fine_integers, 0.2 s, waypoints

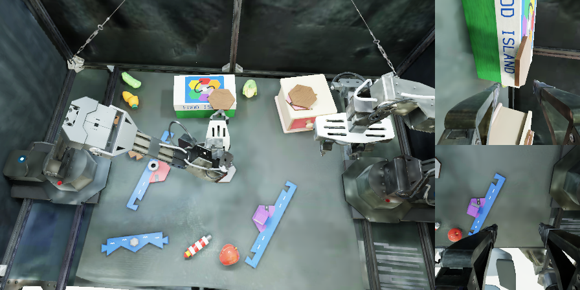R 3 -246 280, -1 -1 -100, 1 -100 1, 50. L 173 23 108, 93 3 -36, 36 4 93, 41. Camera -271 19 890, 41 1 -91, 5 -100 1
310,-24640,27970,31322,168,-168,5003,17279,2328,10755,14343,15225,10155,4082

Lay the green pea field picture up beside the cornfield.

316,-24658,27950,31331,164,-161,5066,17664,2239,10438,14451,14959,10428,4200
